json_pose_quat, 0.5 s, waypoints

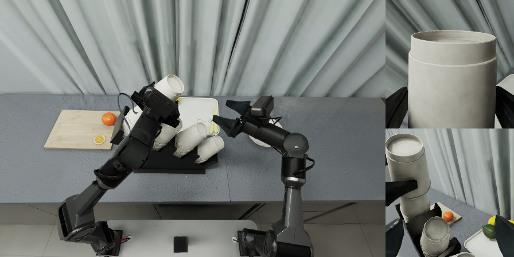R 303 -130 412, 57 82 -6, 80 -57 -21, 83. L 329 50 447, 97 -21 -16, -26 -76 -59, 76. Camera -82 -27 883, 56 -2 -83, 1 -100 3
{"right": {"position": [0.303, -0.130, 0.412], "rotation": [0.380, -0.678, -0.269, -0.569], "gripper": 0.083}, "left": {"position": [0.329, 0.050, 0.447], "rotation": [0.140, -0.693, 0.315, -0.633], "gripper": 0.076}}

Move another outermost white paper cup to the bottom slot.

{"right": {"position": [0.295, -0.116, 0.459], "rotation": [0.406, -0.632, -0.274, -0.600], "gripper": 0.084}, "left": {"position": [0.322, -0.036, 0.433], "rotation": [0.069, -0.632, 0.450, -0.627], "gripper": 0.071}}
